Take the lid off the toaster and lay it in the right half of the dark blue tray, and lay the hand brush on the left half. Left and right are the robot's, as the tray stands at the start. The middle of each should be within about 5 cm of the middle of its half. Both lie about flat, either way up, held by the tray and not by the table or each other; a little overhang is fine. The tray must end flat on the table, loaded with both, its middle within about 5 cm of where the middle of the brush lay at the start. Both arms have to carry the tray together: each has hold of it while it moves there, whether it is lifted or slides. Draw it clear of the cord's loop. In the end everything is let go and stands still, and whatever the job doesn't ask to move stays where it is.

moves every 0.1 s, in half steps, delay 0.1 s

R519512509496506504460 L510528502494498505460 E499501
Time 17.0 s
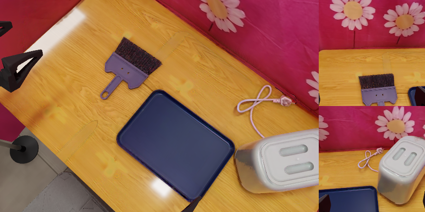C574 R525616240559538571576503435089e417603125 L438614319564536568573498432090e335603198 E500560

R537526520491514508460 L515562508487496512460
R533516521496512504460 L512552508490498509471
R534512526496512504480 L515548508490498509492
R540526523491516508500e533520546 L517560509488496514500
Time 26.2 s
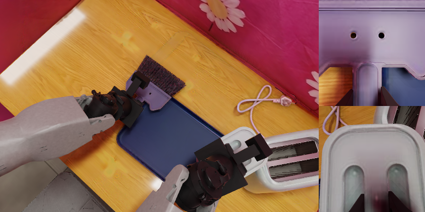C574 R542661268551580531550502413022e451612164 L483697310529590533578498437025e380611239 E500560

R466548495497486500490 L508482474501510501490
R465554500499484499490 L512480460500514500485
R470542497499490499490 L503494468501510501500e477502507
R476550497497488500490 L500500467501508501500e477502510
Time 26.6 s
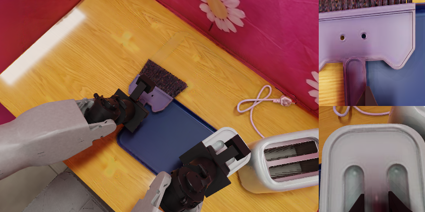C574 R535668269548580535557502418023e453612158 L487693305532589532573498432000e379611239 E500560

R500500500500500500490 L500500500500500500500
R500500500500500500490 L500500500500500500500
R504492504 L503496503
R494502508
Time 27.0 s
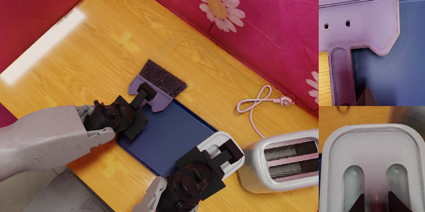C574 R534671267548580536559501419023e453612156 L487694302532590530572498430000e376612239 E500560

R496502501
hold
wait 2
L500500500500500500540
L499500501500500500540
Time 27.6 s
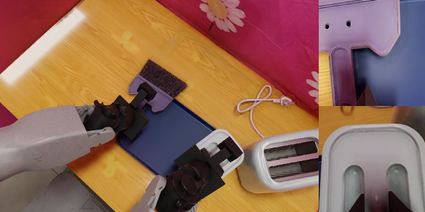C574 R534671268548580536560501420023e453612156 L487694302532590530572498430004e376612239 E500560

L499500501500500500537
L500500500500500500517
hold
hold
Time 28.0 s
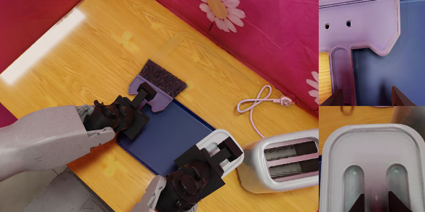C574 R534671268548580536560501420023e453612156 L487694302532590530572498430046e376612239 E500560

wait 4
L485480513501492501500
L472460528504484502500
L480486532503486500500
L493524517e505498520
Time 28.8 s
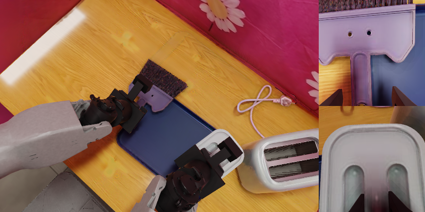C574 R534671268548580536560501420023e453612156 L484689307529589535576501435046e376612239 E500560

L501538510497498500500e508496527
L505526512
L505520514
L505516512
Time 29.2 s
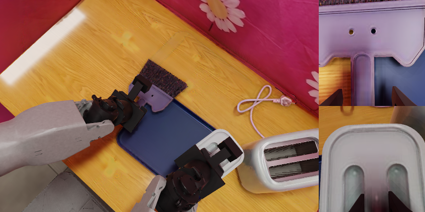C574 R534671268548580536560501420023e453612156 L484694308529589534577499437046e377611241 E500560

L503512506
L504510504
L504512504
L504514504
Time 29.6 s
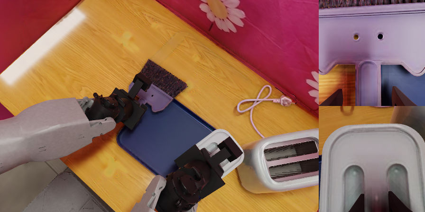C574 R534671268548580536560501420023e453612156 L484697310528589534578499437046e379611243 E500560

L506514503e503496519
L504510502e503496519
L504502504
L497502508
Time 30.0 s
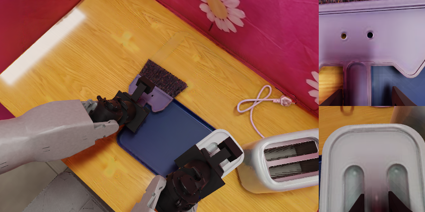C574 R534671268548580536560501420023e453612156 L486699308530590533577498436046e380611245 E500560

L495502507
L498500504
L498500504
L498500504
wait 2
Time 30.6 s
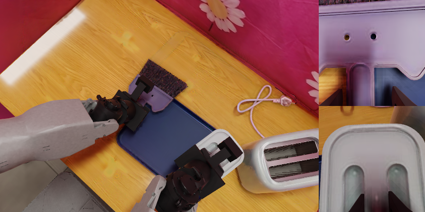C574 R534671268548580536560501420023e453612156 L486700309529589534577499436046e380611245 E500560

hold
hold
L500500500501500501460
L500500500500500500460
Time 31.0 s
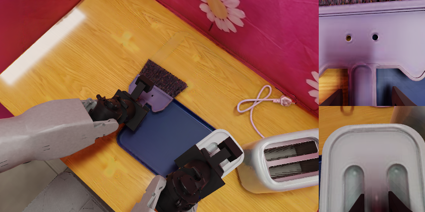C574 R534671268548580536560501420023e453612156 L485700309529589534577499436039e379611245 E500560

L501500499500500500469
L501498499500500500476
L501498499500500500476
L501500499500500500476
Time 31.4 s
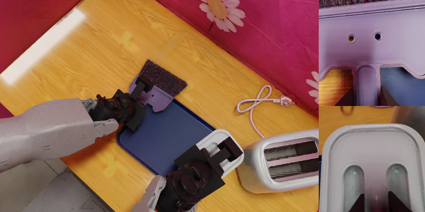C574 R534671268548580536560501420023e453612156 L485700309529589534577499436026e379611245 E500560

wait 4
R497520503500496500490 L501476499
R491538505500492500490 L500454497
R488558505497490500490 L509456468500510500490
R496560501499490499490 L512476441499518499490
R504548502499490499490 L506494438499518501490
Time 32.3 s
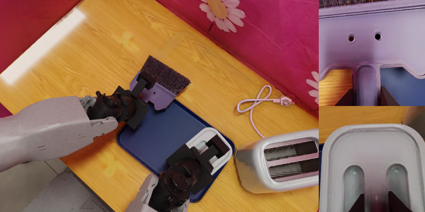C574 R528680271544581540565502424023e454612156 L487692308530589534575500434025e377611244 E500560

R509536498497494497490 L502508442499516501490
R506528500500496497490 L502508458500514500490e481500509
R501522504501496499490 L503506468500512500490e482500516
R500520503500496500490 L502502482500508500490
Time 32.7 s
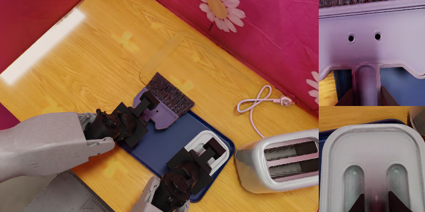C574 R529688270543581541568501427023e458612156 L488694295533590529567500426025e374611243 E500560

R504514502499496499490 L506498486501506499490
R506510500 L508498488501506499490
R506508500 L506500489
R503508500501498499490 L505500485500506500490
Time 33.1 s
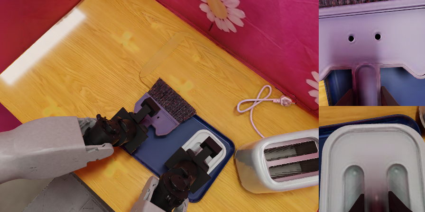C574 R528691271542581542570501428023e459612157 L488694293534590528564500424025e372611244 E500560

R501510501 L505500485500506500490e492498518
R503510500 L505502482500506500490e492498521
R506504500
R504500502 L500496508
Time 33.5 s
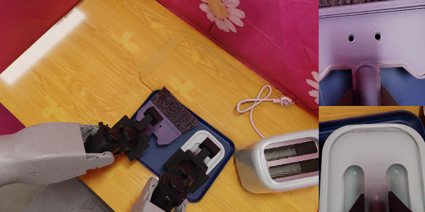C574 R528693271542581542570501429023e459612157 L490695287535590525561499421025e371611246 E500560

R504498502 L500496508
R504496502 L500496506
R504498502 L501498504
R504498502 L501498504
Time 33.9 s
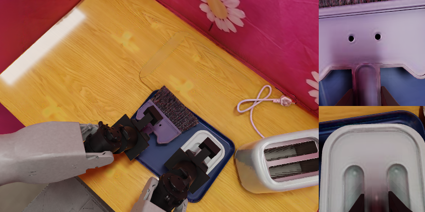C574 R528693271542580542570501429023e459612157 L489695288535590526561500421025e371611247 E500560

R504498502
hold
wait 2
R503510500499494501490 L506500495500494500490
R506518500499490501490 L513500491499486499490
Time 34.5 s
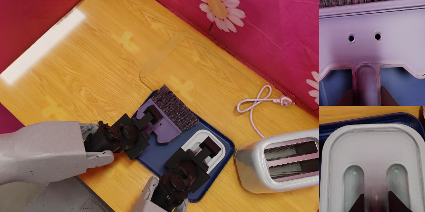C574 R528693272541580543571501430023e460612157 L489695289535590527561500421025e372611246 E500560

R513526496499488499490 L522508483499480499490
R516526497499490499490 L529516469497482497490
R513516494 L519514470496488498490
R507508499 L507518478
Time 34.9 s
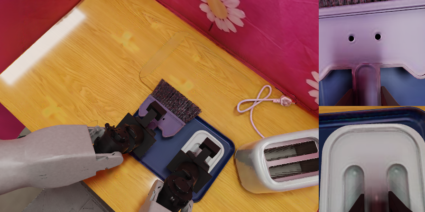C574 R529698271538581545576501435023e464611157 L493695290532589533571500429025e377611242 E500560

R501506501501498499490 L499522487
R500508503 L496522496
R500508500 L497518494e502498511
R501508499 L499518493e502498511
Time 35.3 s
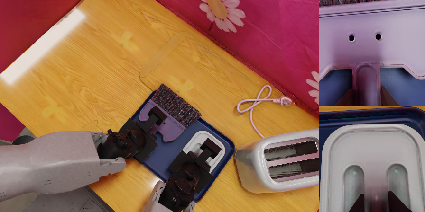C574 R530699271538580546577501436023e465611158 L493698288532589533572500431025e379611240 E500560

R501508501 L499518496
R500510503 L497522494
R499506501 L496516490
L498510489
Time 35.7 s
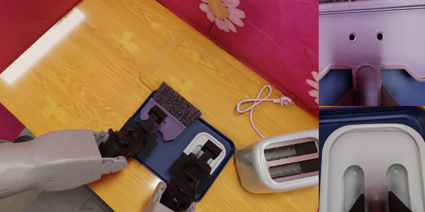C574 R531701270538580546577500436023e465611158 L494700289532589534572500431025e380611242 E500560

L498508489
L498508489
L498508489
L498506489
L498506489
L499504493
L499504493
L499502493
L500502494
L500502494
L500502494
L500502494
R500500500500500500514 L499502496500502500514
R500500500500500500510 L499502496500502500514
R500500500500500500509 L497502497500500500513
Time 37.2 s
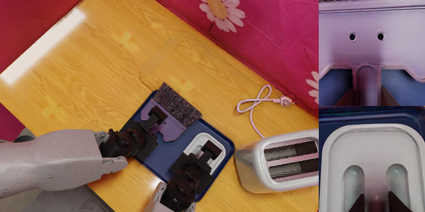C574 R531702270538580546577500436027e465611158 L494701288532589532571499430031e380611242 E500560

L498496513
L502492511
L502494509
L503496506
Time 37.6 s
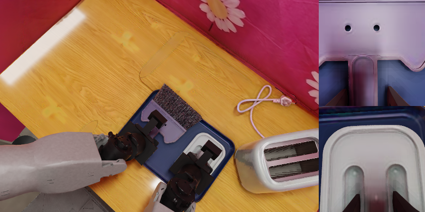C574 R531702270538580546577500436031e465611158 L493702286532590531571499430038e380611242 E500560

R500478500 L503480506
R500454500 L500462503
R503452476500494508500 L491452505497500497500
R507466442498490515500 L475458509493498495500
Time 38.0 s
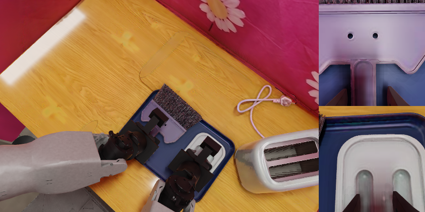C574 R529695273536580548578502437031e466611156 L494697287533589532571499430038e378611242 E500560

R522490410495488515500 L448484514490496495500
R528508402494490514500 L438504518489496494500
R514512420495490515500 L440512514489498494500
R508506449497494508500 L457510509493498495500
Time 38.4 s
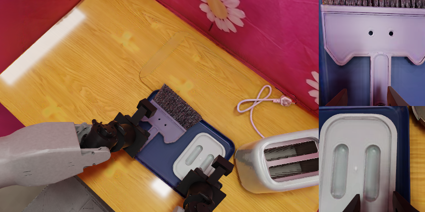C574 R532693258524584548582509443031e471608143 L487693290536589527572491432038e369612242 E500560

R505502466498496507500 L468504507494498497500
R497502470499494511500 L476502503493500495500
R503502468498494510500 L480500505495500494500e471496515
R510502467497496506500 L474504507496498496500
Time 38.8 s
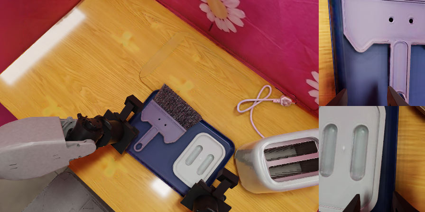C574 R532694252516586549584515447031e475606137 L481694291539589523573486433038e363612243 E500560

R509504468498498504500 L474504513
R503504476500498506500 L481502503496500498500
R501504480e521488481 L490500498494500497500
R502502482498498504500e522488483 L490500501
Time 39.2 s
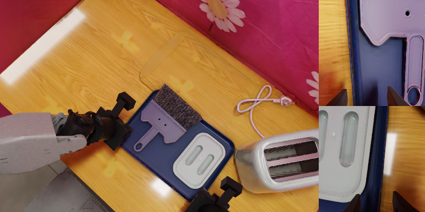C574 R533694247512586549584517449031e477605134 L477695292540589522573484434038e359611245 E500560

R508500479498498504500 L486502505497498497500
R509498483 L486502505
R505500490 L490502504e487496512
R499500496 Le492498512
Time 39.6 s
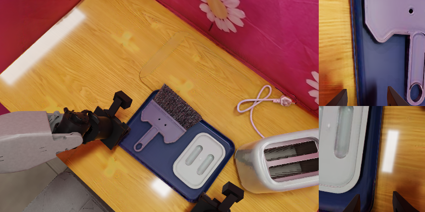C574 R534695244510587548584518450031e480603131 L475695293541589521573481435038e357611245 E500560

hold
L501496504
L503496503
hold
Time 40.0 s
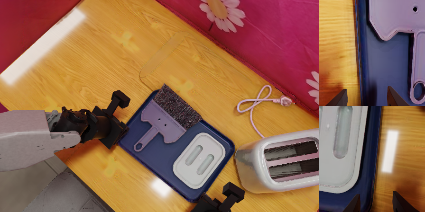C574 R534695244510587549584518450031e480603131 L474695293541589520574481435038e356611246 E500560

hold
hold
hold
hold
R497512503499498501493 L501512504500502500487
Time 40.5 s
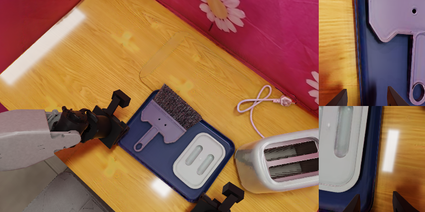C574 R534695244510587548584519450031e480603131 L474695293541589520573481435038e356611246 E500560

R494522505499498501493 L502524509499504499487
R497526506 L502526511499504499493
R500520506 L496524514
R498512510 L498516510
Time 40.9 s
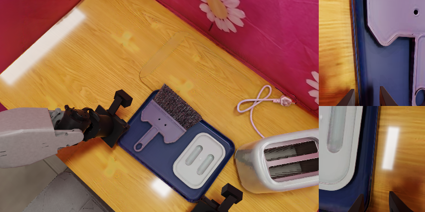C574 R533698243509588547584519450024e480603132 L476698294543588519572479434023e358611248 E500560

R498510510 L503514503
R502510509 L504514502
R502512509 L504516502
R504512510 L507514502
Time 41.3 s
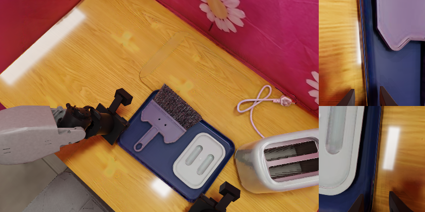C574 R533701244508588547584519450024e480604134 L475701296542589519572480434023e359611250 E500560

R502508509 L507510499
R503504506 L506506497
R503500506 L502502496
R503500503 L500502494
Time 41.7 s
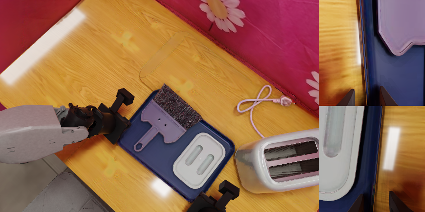C574 R533702245508588547584519450024e480604136 L476702297542589519572480434023e360611250 E500560

Re509496498 L500502494
L499504496
R504498502 L500502494
R504500499
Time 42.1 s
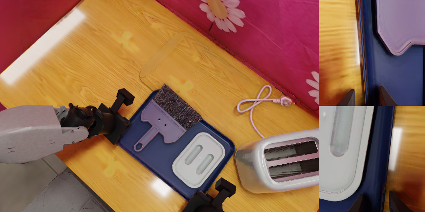C574 R531703246507587548585520451024e481604136 L476702297542588519572480434023e360611250 E500560

hold
hold
hold
R503498500500502500487 L500500500500500500488
R501502501500500500487 L501504501500500500488
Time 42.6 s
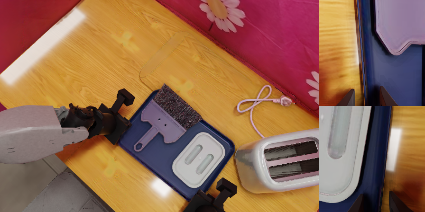C574 R532702246508587548585520450021e481604136 L477702297543588519572480434021e361611250 E500560

R497502503500500500493 L501504501500500500494
hold
hold
hold
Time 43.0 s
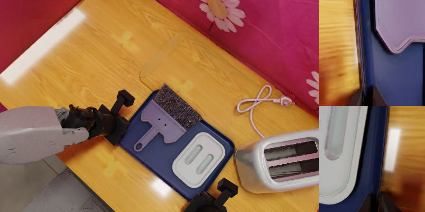C574 R532703246509587548584519450010e481604136 L476703296543588519572479434011e361611250 E500560

R498510504 L503506506
R500512506 L504510504
R503508503 L500504503e504500502
R501510499 L500506503
R502508496 L500506503
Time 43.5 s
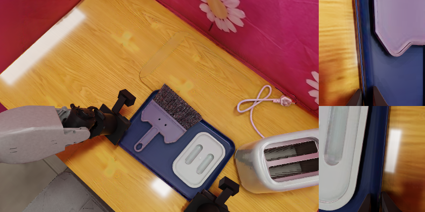C574 R533703248508587549584520450011e481604138 L477703296543588519572480433011e361611250 E500560

R500508497 L499504501
R499510496 L496500501
R499510496 L493498501
R500500500500500500500 L500500500
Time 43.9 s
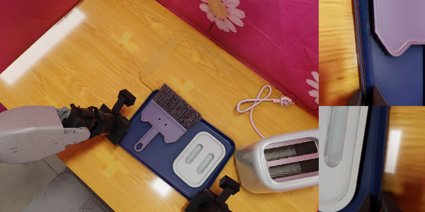C574 R534703248509587549584520450011e482604138 L477703296543588519572480433011e362611250 E500560

R500500500 L500500500
hold
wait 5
R499502499500500500489 L499500501500500500489
R499502499500500500489 L500500500500500500489
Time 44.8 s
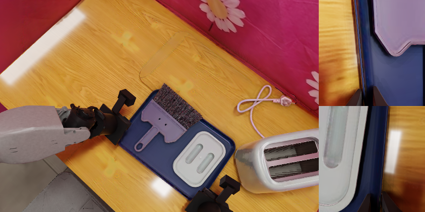C574 R534703249509587549584520450011e482604139 L477703296543588519572480433011e361611250 E500560

R499500499500500500490 L500500500500500500491
R499500499500500500490 L500500500500500500491
R500500500500500500490 L500500500500500500491
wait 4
R500488500 L499488501
R500474500 L500474500
R492480510500498500490 L493478507
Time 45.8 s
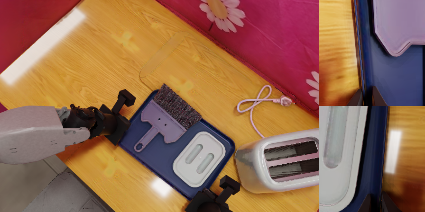C574 R533703248509587549584520450010e482605139 L477703296542589519572480434010e361611250 E500560

R487484530503496500490 L486486518501498499491
R479490551500492500491 L473490533501494499491
R478488565500490500490 L464490546501492499491
R473488578501488499491 L455492554501490499491
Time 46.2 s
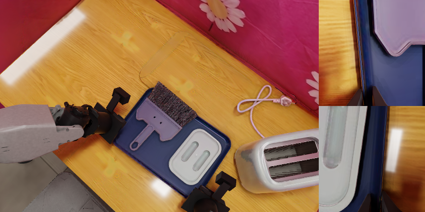C574 R530702252507587548585520452010e481605140 L472701298541589519574480436010e357610250 E500560

R472490576501490499491 L453492556501490499491
R471492575501490499491 L453494553501490499491
R471492575501488499491 L455494551501490499491
R472490579501488499491 L455494551503490500491
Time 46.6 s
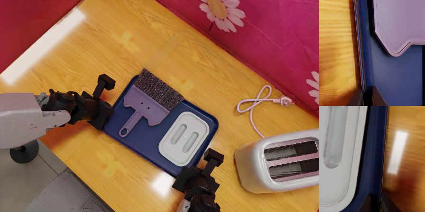C574 R524701265504587549589519458010e481606150 L463701307540589522578479441010e352609252 E500560

R473490578500488500491 L456494553503490500491
R472490576500490500491 L456492553503490500491
R472490576501490499491 L457492554503490497491e482496500
R470492578501490499491 L456492553503490497491e483496499
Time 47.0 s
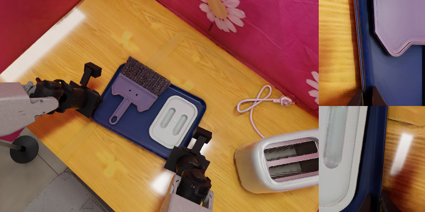C574 R518701278501587549591519464010e481606161 L454701316538589524582479447010e348609253 E500560

R469492579503488500491 L456494550503490500492
R469490579501490501491 L456494550503492500492
R470490578500490500491 L459494550503492500492
R469490579501490499491 L457494554501490499492
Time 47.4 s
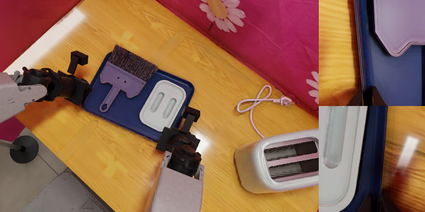C574 R511702292497587548593520470010e481605174 L445701325536589527586480453010e344608253 E500560

R470488578501488499491 L458494552501490499492
R482488551501492499491 L474494534503494500492
R483488547503494500491 L480494532504496499492
R482490549503494500491 L480496529501496499492
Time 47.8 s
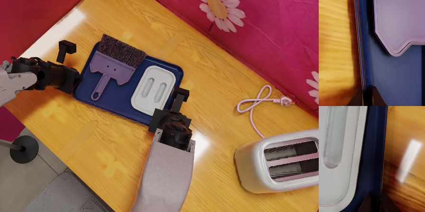C574 R506701303495587548595519476010e479603185 L438701333534589530588480458010e342607255 E500560

R479496546501494501491 L479496527
R487490539 L483494526501496499492
R491492535503496497491 L489494526e501500499
R493498528 L492500518
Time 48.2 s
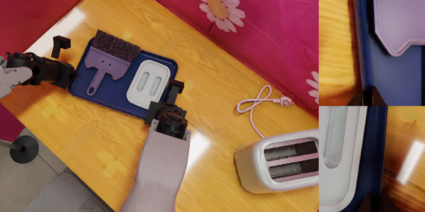C574 R503702309493587548596520478010e478602192 L434701336534589530589480460010e341606256 E500560

R496500522501496499491 L492504512501498499492
R497500521 L495502510
R500498521 L497500511501498499492
R499498523501496499491 L496500514
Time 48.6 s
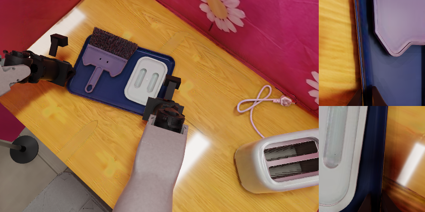C574 R501703312492587548596520480010e477600196 L432703338533589531590480461010e341607256 E500560

R497498521 L496500514
R499498514 L499498511
R500498508 L503496506
R501496507 L504496504
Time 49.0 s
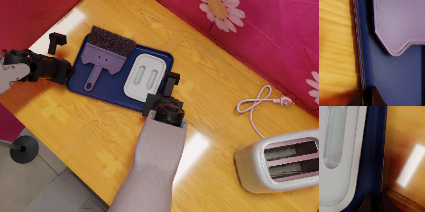C574 R501703314491587548596520481010e477599200 L431703340533589532590480462010e341606256 E500560

R500496506 L504496504
R500496506 L503496503
R500496506 L503496503
R498496504 L503496503
L503496503
L503496503
L503496503
L503496503
L501498501
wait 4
R500500500500500500517 L503498500500498500518
R501500499500500500517 L503498500500498500518
